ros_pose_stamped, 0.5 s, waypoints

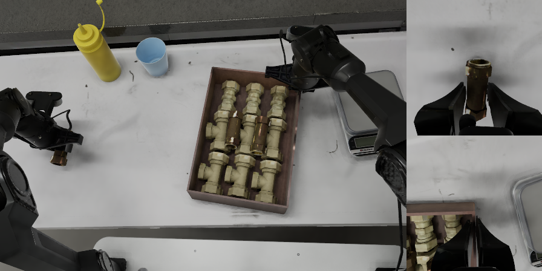R 413 -122 75, 17 -2 -98, -15 -99 0, 4. L 280 433 50, 1 1 -100, -10 -99 -1, 31. Camera 4 1 845, 35 11 -93, 4 -99 -11
right_pose: {position: {x: 0.4127, y: -0.1224, z: 0.0746}, orientation: {x: 0.993, y: -0.075, z: 0.087, w: 0.005}}
right_gripper: {position: 0.0039}
left_pose: {position: {x: 0.2801, y: 0.4326, z: 0.0504}, orientation: {x: -0.999, y: 0.052, z: -0.004, w: 0.005}}
left_gripper: {position: 0.0305}

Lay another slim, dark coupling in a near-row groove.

right_pose: {position: {x: 0.4128, y: -0.1223, z: 0.0747}, orientation: {x: 0.993, y: -0.075, z: 0.088, w: 0.006}}
right_gripper: {position: 0.0000}
left_pose: {position: {x: 0.2502, y: 0.2364, z: 0.0983}, orientation: {x: -0.995, y: 0.102, z: -0.014, w: -0.001}}
left_gripper: {position: 0.0000}
